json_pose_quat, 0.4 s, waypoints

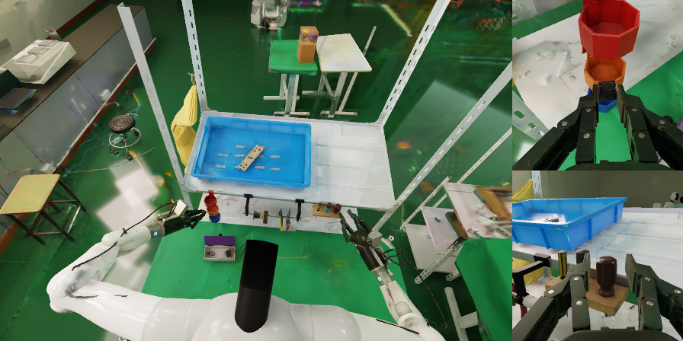R 477 -380 325, 90 41 14, 41 -91 4, 38. L 524 259 189, 65 -55 -52, -64 -77 2, 20. Camera -117 1 1281, 65 1 -76, 4 -100 3
{"right": {"position": [0.477, -0.380, 0.325], "rotation": [0.149, -0.636, -0.152, -0.742], "gripper": 0.038}, "left": {"position": [0.524, 0.259, 0.189], "rotation": [0.175, 0.822, -0.290, 0.458], "gripper": 0.020}}

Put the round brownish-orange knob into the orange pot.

{"right": {"position": [0.478, -0.380, 0.324]}, "left": {"position": [0.546, 0.239, 0.186], "rotation": [0.175, 0.822, -0.293, 0.456], "gripper": 0.000}}
